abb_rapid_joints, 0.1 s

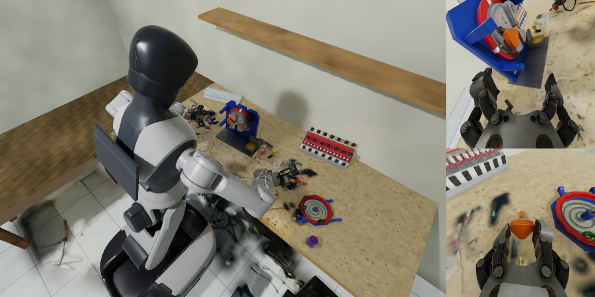R joints -42 -44 8 -68 33 45 -48, 523 -467 41, 74 -59 -33, -63 -78 0, 48. L joints 60 -47 -47 -66 91 -27 43, 482 184 138, 49 -86 -17, -82 -38 -44, 99. Camera -269 -590 1164, 47 43 -77, 67 -74 0
T_ROB_R: MoveAbsJ [-42.5,-44.3,7.6,-67.6,32.5,44.8,-48.0], vmax, fine, tool0;
T_ROB_R: g_MoveTo 47.5;
T_ROB_L: MoveAbsJ [59.9,-47.3,-47.3,-66.5,90.7,-27.1,42.9], vmax, fine, tool0;
T_ROB_L: g_MoveTo 99.2;

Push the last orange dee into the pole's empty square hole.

T_ROB_R: MoveAbsJ [-42.4,-44.0,7.7,-68.1,32.6,45.1,-48.1], vmax, fine, tool0;
T_ROB_R: g_MoveTo 2.4;
T_ROB_L: g_MoveTo 99.7;
